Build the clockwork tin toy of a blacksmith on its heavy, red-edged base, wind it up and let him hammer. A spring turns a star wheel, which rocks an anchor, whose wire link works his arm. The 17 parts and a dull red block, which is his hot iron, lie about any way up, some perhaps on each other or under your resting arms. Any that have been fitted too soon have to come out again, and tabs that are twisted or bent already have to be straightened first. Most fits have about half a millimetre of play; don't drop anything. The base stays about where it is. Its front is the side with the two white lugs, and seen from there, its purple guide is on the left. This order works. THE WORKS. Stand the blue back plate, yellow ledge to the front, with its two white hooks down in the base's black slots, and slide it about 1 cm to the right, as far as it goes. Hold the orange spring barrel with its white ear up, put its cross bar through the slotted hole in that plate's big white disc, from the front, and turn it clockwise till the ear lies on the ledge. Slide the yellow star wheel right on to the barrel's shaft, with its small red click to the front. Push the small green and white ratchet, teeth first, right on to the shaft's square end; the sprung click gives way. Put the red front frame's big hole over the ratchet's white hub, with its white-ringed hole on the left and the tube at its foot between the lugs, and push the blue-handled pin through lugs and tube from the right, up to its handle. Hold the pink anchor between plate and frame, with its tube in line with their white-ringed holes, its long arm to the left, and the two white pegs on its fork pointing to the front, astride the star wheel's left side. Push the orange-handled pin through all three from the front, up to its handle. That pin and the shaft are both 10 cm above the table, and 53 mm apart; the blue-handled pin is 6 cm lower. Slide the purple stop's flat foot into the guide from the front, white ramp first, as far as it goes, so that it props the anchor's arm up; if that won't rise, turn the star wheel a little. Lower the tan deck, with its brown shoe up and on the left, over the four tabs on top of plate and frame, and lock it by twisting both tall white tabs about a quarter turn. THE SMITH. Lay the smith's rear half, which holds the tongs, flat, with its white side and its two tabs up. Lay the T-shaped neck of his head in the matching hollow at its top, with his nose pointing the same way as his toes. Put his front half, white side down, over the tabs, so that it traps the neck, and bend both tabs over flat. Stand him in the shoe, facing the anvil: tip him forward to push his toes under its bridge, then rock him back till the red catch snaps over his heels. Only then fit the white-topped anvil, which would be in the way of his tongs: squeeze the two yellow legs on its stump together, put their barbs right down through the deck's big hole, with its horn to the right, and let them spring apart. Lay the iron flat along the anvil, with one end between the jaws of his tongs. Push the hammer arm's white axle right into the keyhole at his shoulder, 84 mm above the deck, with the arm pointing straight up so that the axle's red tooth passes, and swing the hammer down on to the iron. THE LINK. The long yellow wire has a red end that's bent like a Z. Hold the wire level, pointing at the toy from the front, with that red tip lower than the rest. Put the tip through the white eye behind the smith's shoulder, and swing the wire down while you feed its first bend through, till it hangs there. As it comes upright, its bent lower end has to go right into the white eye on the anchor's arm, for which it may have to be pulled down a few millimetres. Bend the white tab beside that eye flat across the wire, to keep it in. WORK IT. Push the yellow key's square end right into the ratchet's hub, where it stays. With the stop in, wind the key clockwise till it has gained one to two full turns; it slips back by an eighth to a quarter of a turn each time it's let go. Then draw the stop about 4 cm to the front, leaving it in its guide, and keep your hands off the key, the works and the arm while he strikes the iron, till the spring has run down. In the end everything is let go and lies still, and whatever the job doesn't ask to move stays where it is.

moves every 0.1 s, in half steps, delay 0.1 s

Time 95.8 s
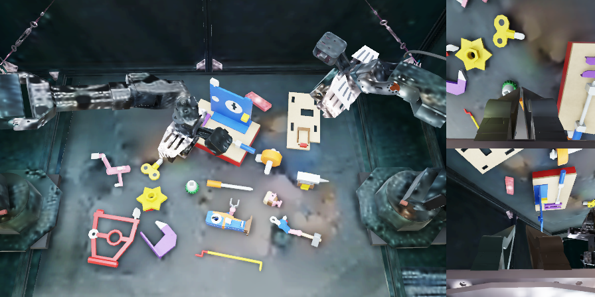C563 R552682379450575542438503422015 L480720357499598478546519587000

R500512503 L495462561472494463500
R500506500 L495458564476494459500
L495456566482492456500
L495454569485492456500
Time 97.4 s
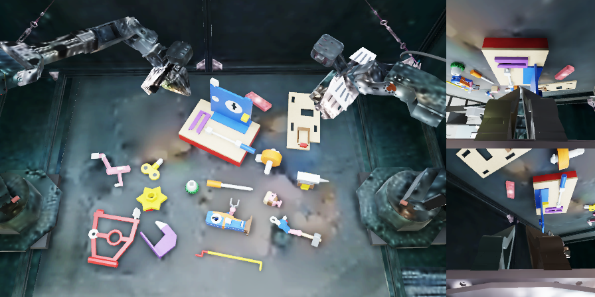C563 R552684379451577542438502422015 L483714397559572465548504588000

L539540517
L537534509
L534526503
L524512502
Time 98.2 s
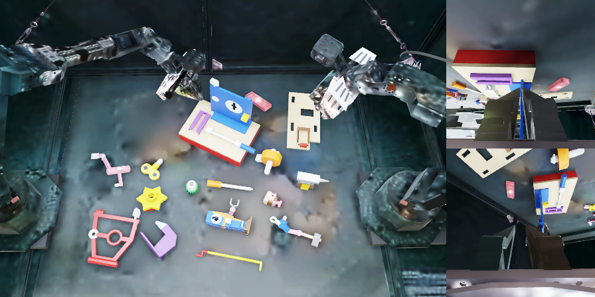C563 R552684379451577542438502422015 L490724400560572466547503588000

L524504493
L523504495
L520504494
L517500494
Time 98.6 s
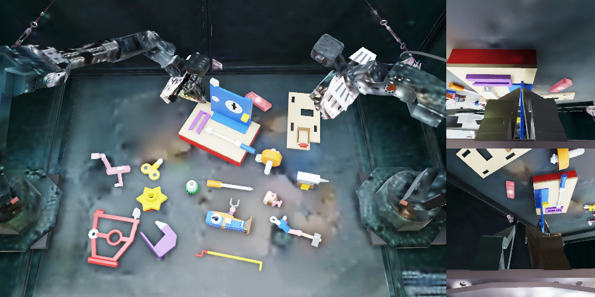C563 R552684379451577542438502422015 L492726399560572465547503588000

L514496497
L513496499
L511496500
L511494500
L511494500
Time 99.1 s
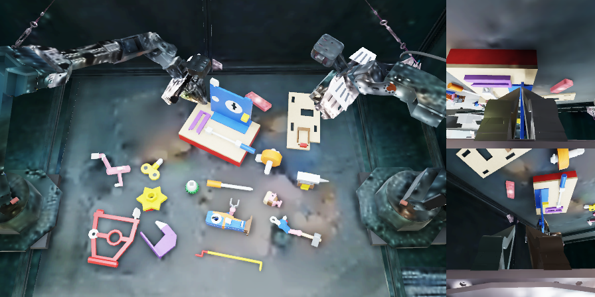C563 R552684379451577542438502422015 L493727399560572465547503588000

L508496500
L506498500
hold
hold
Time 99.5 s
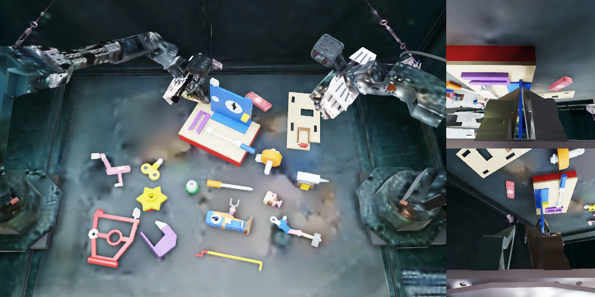C563 R552684379451577542438502422015 L494726399561571465547503588000

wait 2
L504500496
L507500496
L513500493
L513500493
L513500493
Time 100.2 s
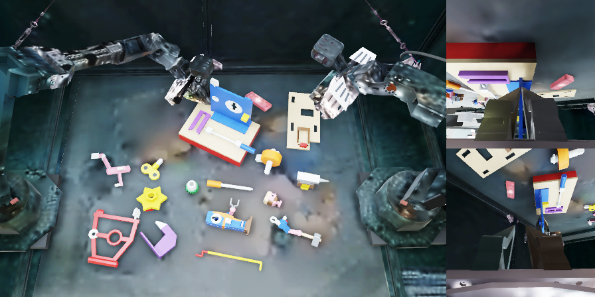C563 R552684379451577542438502422015 L496726398561571465548502588000

L511500494
L513500493
L513500493
L511500492497500500500
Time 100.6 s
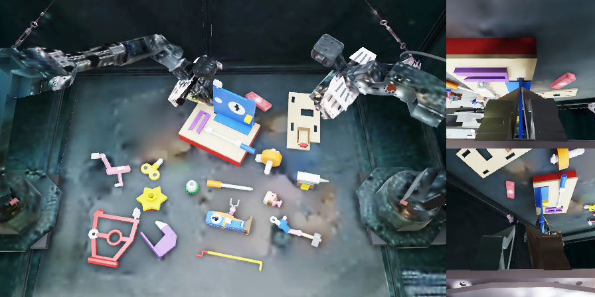C563 R552684379451577542438502422015 L498726397561571465548502588000

L511500489
L509498489
L511496486497500497500
L514494480
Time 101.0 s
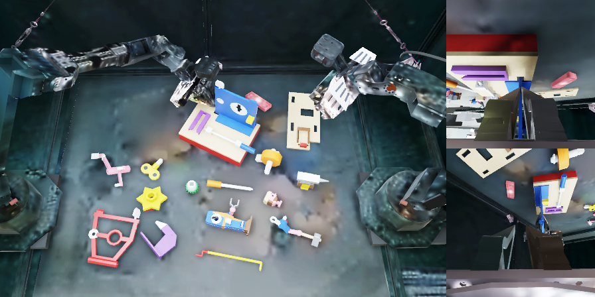C563 R552684379451577542438502422015 L499726397561571465547502588000

L517494478
L517494478
L516494479
L516494479
L516494479
L516494479
L514494477
L514494477
L514494477
L514494477
L514494477
L514494477
L514494477
L514494477
R482522496493494490537 L492484489
R460546491485488479538 L467474501
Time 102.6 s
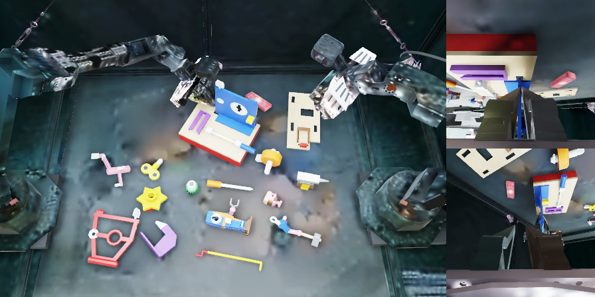C563 R552685379452577541438502422021 L499726397562570465547502588000

R460536491486488483524 L467474504
R459530487490488484505 L468460487500500506500
R458532486489488483500 L465450470498496513500
R455534483489486483500 L466448460500494514500
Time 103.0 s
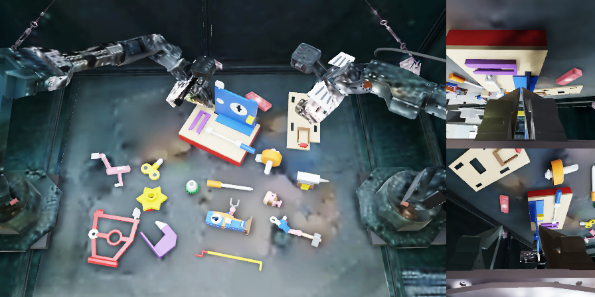C563 R547694378460586531442502419051 L496722394561570463548505588000

R458534483489486483500 L475452446501496516500
R461534483489486483500 L478456438503494517500
R461536480487486482500 L479454433506494517500
R470522484492490489500 L481468457506496511500
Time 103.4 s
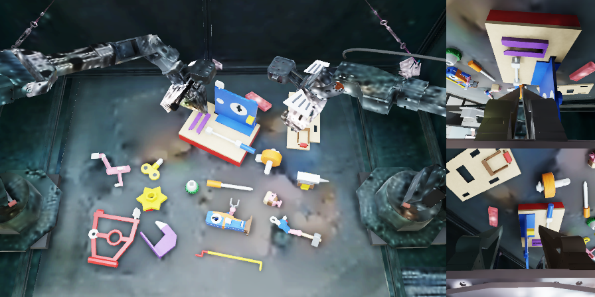C563 R542702375469593521447502415051 L493714383555576464545510589000

R470522481494490489500 L478472457506494511500
R469530480493488487500 L469470455504490513500
R463538474492486483500 L469462443506490514500
R473524481494490489500 L476472459504494510500
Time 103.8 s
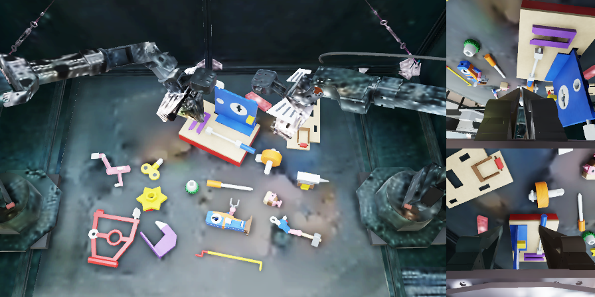C563 R538709372478596514452502412051 L491708373551580467540512591000

R475524480494490489500 L472476460506494509500
R475528480493488487500 L464474457507488510500
R472536474492486483500 L461466446508488511500
R478520480494490489500 L471476462507492507500
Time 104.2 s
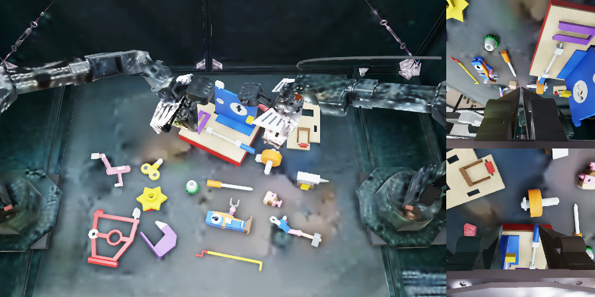C563 R535716369487599508457502410051 L487703363548583471535512593000

R479520479494490491500 L465480464507492507500
R478522480494490491500 L456478461507486507500
R478530474493488487500 L452472452508486506500
R480516480497490491500 L466482466507492504500
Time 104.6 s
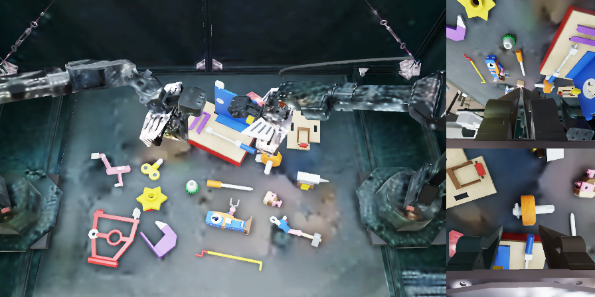C563 R532723366495600503461501408051 L482697354546585476529511595000

R487502487499494499500 L462486470507490504500
R489490494 L452484469508484503500
R492488497 L445478456510482501500
R492488497 L461488471507490501500
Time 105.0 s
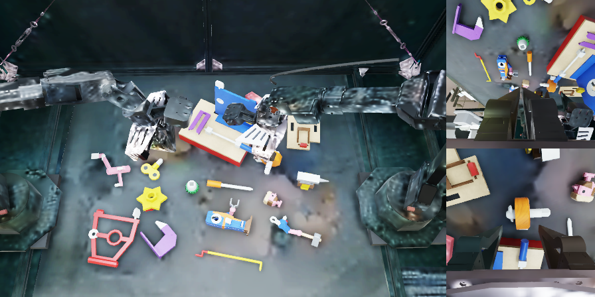C563 R531725365499600501463501407051 L476692345547586482522508597000

R492488497 L458492474507490499500
R492490497 L448490473506482497500
R493490499 L442484464507482496500
R496492499 L445488470506484494500
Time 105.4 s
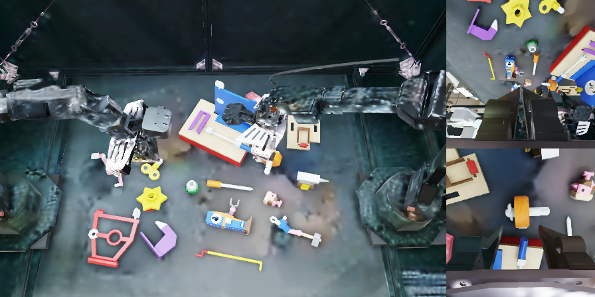C563 R531725364498600501464501407051 L469688338551585488514506599000

R499494499 L452498480506486494500
R499496499 L460502488504488496500
L469506494504490499500
L475508500504492499500
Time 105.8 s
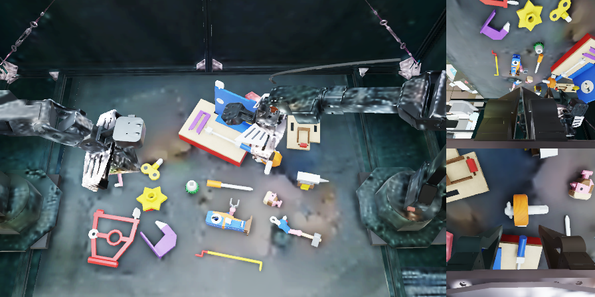C563 R530724364497600502464500407051 L461684331556583492507505600000

L480510503504492499500
L482510504504492499500
L484512504503494500500
L487512504503494500500
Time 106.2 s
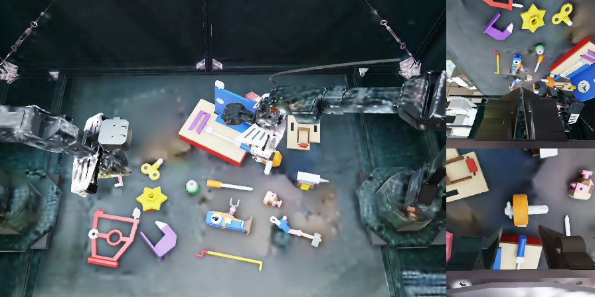C563 R530724364497600502464500407051 L457682329559581494504505600000

L489512506503494500500
L489514506503494500500
L491516508504494501500
L497516511504496504500
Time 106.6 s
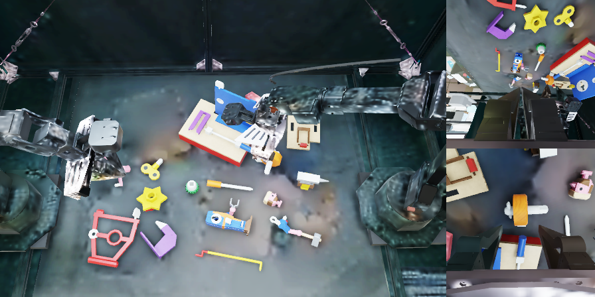C563 R530724364497600502464500407051 L455682328561579494502506600000

L500518511504498504500
L501518513504498504500
L503518514504498504500
L503518514504498504500
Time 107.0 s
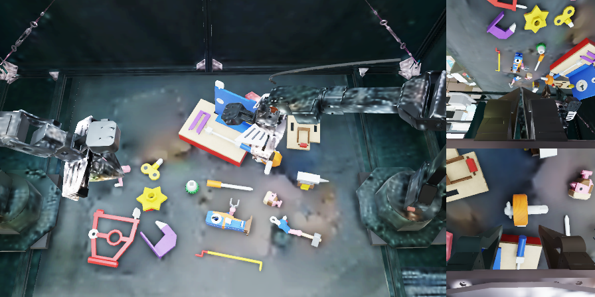C563 R530724364497600502464500407051 L454682328562579495502505600000

L503516511504498504500
L501510510
L500506508
L499504504
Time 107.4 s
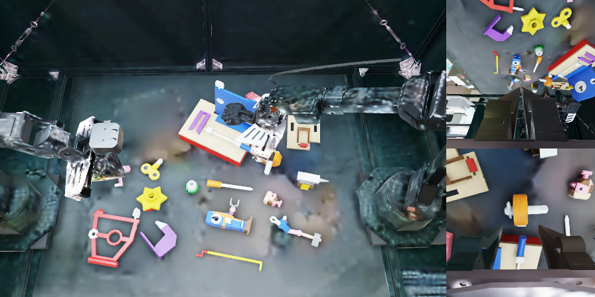C563 R530724364497600502464500407051 L454683329560580496502504600000

hold
hold
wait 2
R500516503
R500528503
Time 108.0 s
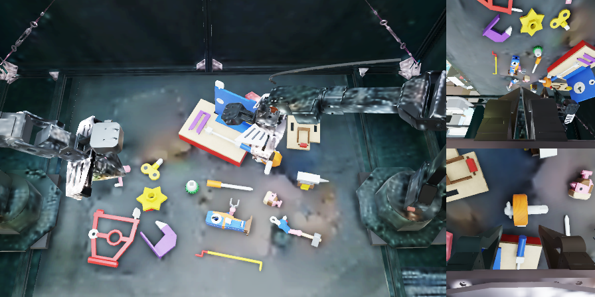C563 R530724364497600502464501407051 L454684329560580497501503600000

R501536501500498497500
R509540497
R511534497500498494500
R511532497
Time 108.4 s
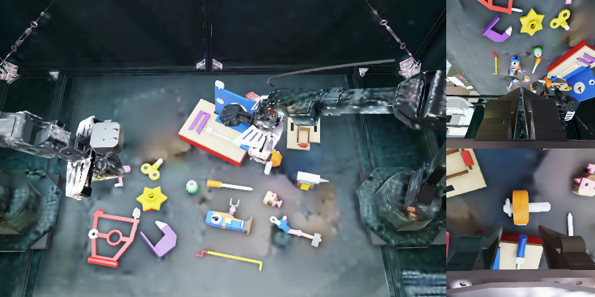C563 R529727365495600503464501407051 L454684329560580497501503600000

R513532496
R511534494497500494500
R511532494497500494500
R511530494497500494500
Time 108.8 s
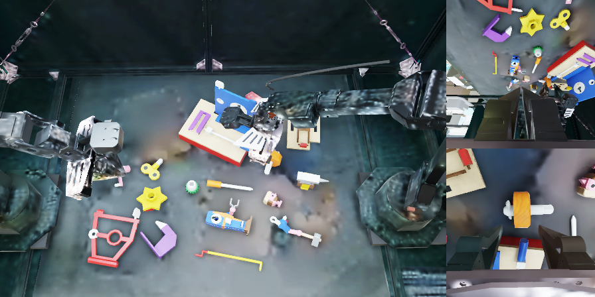C563 R529730365495600503465501407051 L454684329560580497501503600000

R511524494497500494500
R511518494
R511516494
R511516494
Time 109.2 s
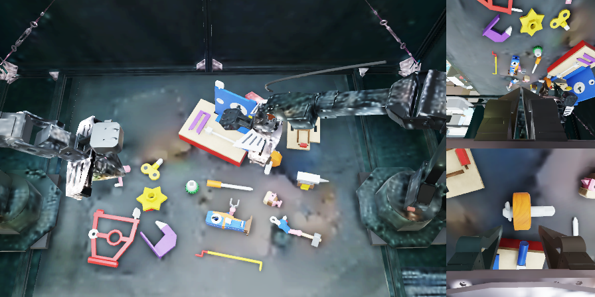C563 R529731365495600503464501407051 L454684329560580497501503600000

R513516493
R510512496
R506508497
R501504499
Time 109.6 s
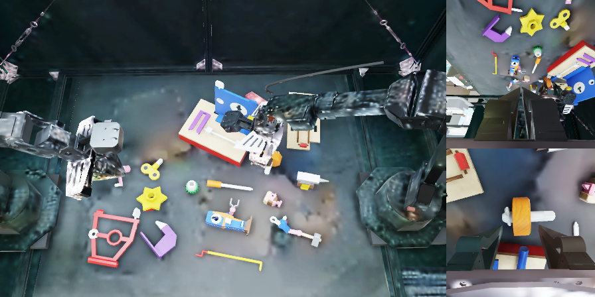C563 R530733365497600502464501407051 L454684329560580497501503600000

hold
hold
hold
R500500500500500500460
R500500500500500500460
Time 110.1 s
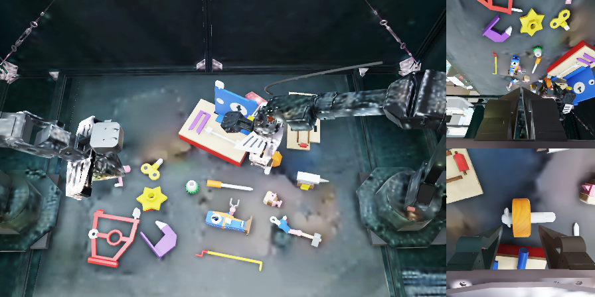C563 R530733365497600502464501407045 L454684329560580497501503600000

R500500500500500500462
R500500500500500500480
R500500500500500500480
R500500500500500500480
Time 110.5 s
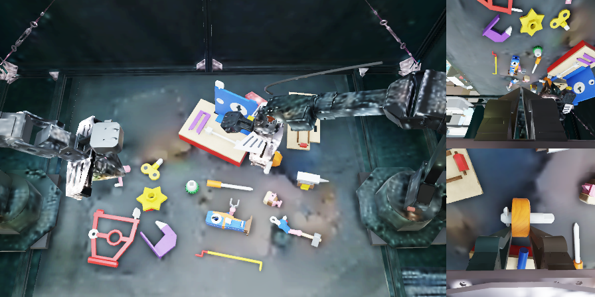C563 R530733365497600502464501407021 L454684329560580497501503600000

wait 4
R500470500 L462474501499498501524
R500440500 L422448501497498500524
R475416494500500514490 L434434487487494493517
R445404490500500528490 L466432474477490486500
R427414482500502537490 L510446468470488481500
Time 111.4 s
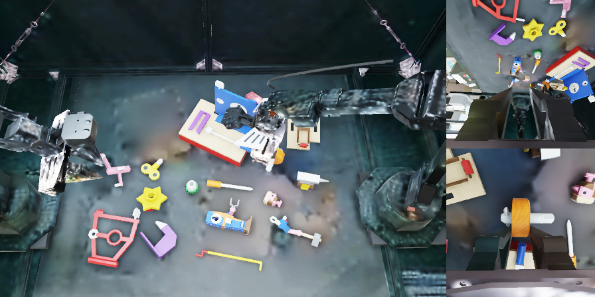C563 R530726363496600500464499407021 L445676328561579495498508600023

R420424478498502541490 L537458464469490483500
R429440482498502535490 L541470471475492486500
R432438485498502535490 L547476471476492487500
R429432485498504538490 L553474468473490487500
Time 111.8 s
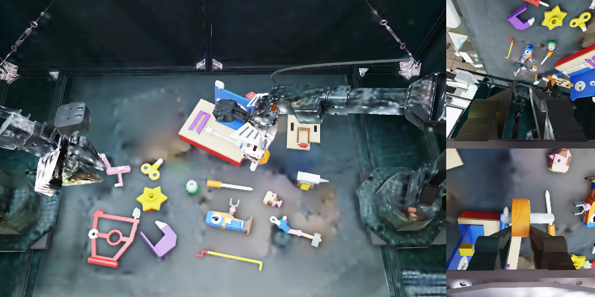C563 R519718360479598499464491407021 L449670324569572487492525597023

R435436485498504535490 L550476471476492487500
R436430484497504537490 L550478474475492488500
R435424483497502537490 L551476472473490487500
R441424485498504535490 L548476475475490488500
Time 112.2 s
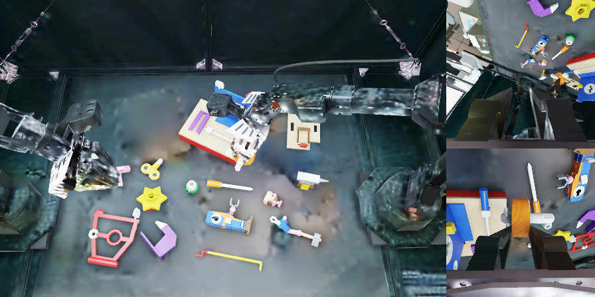C563 R510710357462592497464482408021 L457667320574565481488540591023

R442420484498504535490 L547476473475492488500
R439414481495504538490 L548474475475490488500
R444416485497504537490 L544474476476490490500
R462436493500502525490 L548472475472490488500
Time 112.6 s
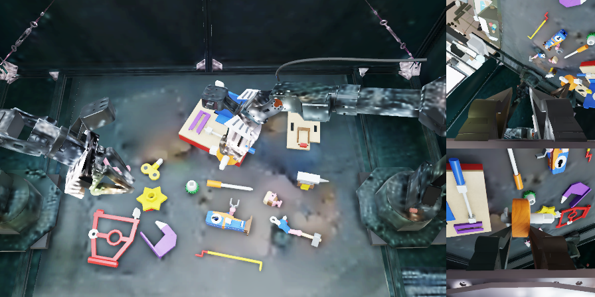C563 R501701353446584496466474410021 L464664316579557477483555582023

R479456498501502516490 L555470474466488486500
R487466501501500510490 L560468475463484486500
R489468503503500509490 L561468476463484486500
R489470503501500507490 L560468478463484486500
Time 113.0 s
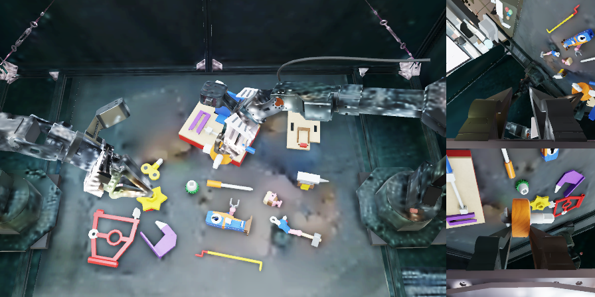C563 R499698353442581496467471410021 L474661313584547475480572567023

R489470503501500507490 L560468481461484486500
R493480501 L555468482461484486500
R497486500 L555470485462482487500
R499492501 L554472486462482487500
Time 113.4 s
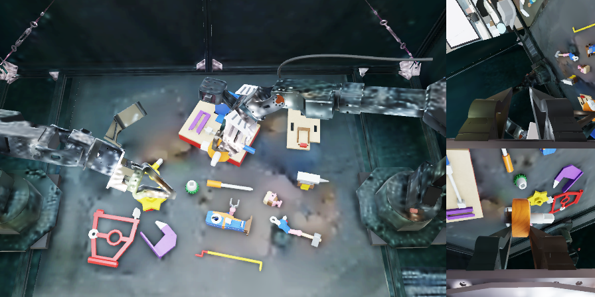C563 R498695353440580496468471410021 L484658311590536475478587544023

L552472491463484486500
L550474493463482486500
L547476496465482487500
L531478495476488490500
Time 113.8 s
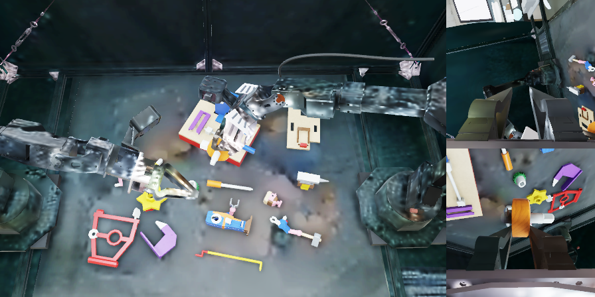C563 R498694353439579496468471410021 L493656310594525479479596520023

L527480496477490491500
L525480497477490491500
L527482499479490490500
L518482496487494493500
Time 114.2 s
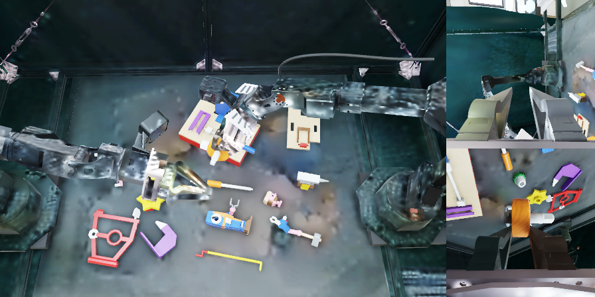C563 R498694353439579496468471410021 L498656310597520483481598503023

L516484496492496491500
L513482496489496491500
L514484497489494491500
L516482496489494491500
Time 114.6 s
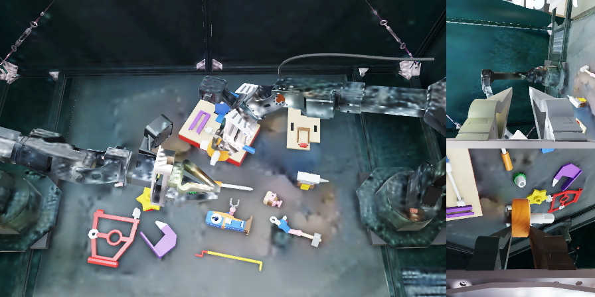C563 R498694353439579496468471410021 L501656311598516487483598494023

L517482497487494493500
L510482496492496494500
L504482496497498494500
L500482494
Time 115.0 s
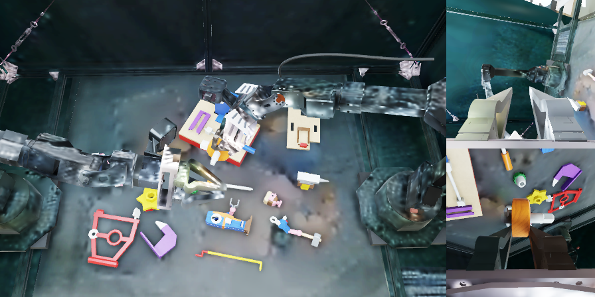C563 R498694353439579496468471410021 L503656311598514490485598486023

L499484493
L499484493
L499484493
L499484496
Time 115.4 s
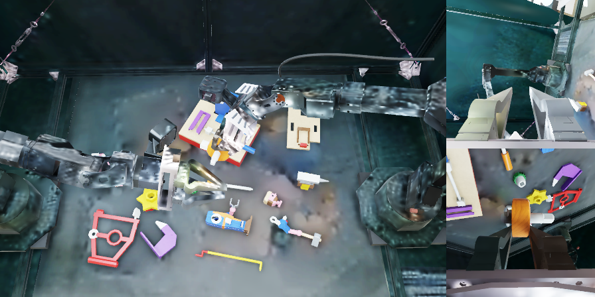C563 R498694353439579496468471410021 L503656311599513490486598486023

L497488497
L499490499
L497492500
L497494500
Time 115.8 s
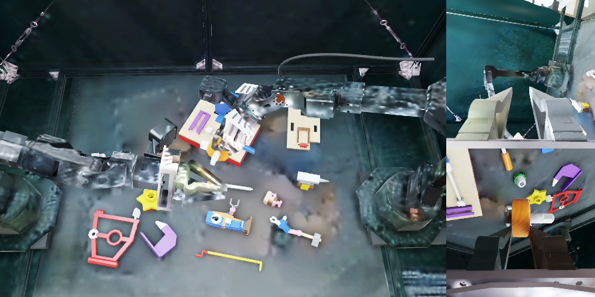C563 R498694353439579496468471410021 L503655311599512489486598487023

hold
hold
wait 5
L514504506486494497500
L527506510472486494500
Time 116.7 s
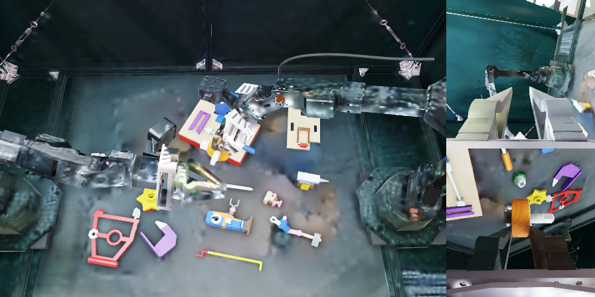C563 R498694353439579496468471410021 L503654311599511490488598486023

L538514513466480491500
L540514512463478491500
L538516513463478491500
L535518516462478490500
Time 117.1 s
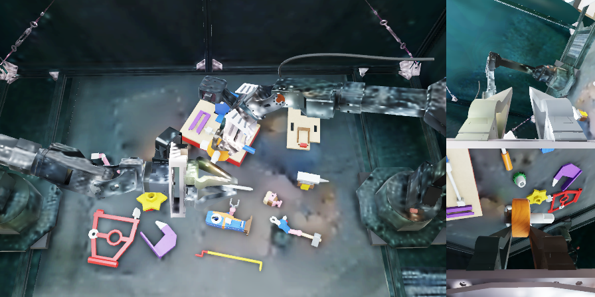C563 R498694353439579496468471410021 L508655313600505500495594465023

L531520520463476488500
L528522520463476488500
L525528520466476488500
L524528521465476487500
